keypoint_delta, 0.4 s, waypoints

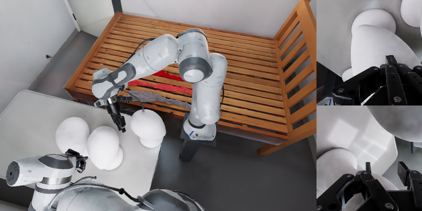R -206 878 367, 26 74 -62, 58 -63 -51, 45. L -361 839 196, 21 92 34, -70 -10 71, 0. Camera 1290, 0 86 51, 100 0 0

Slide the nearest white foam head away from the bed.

R478482518549494512559496547 L578473473488499504506493513
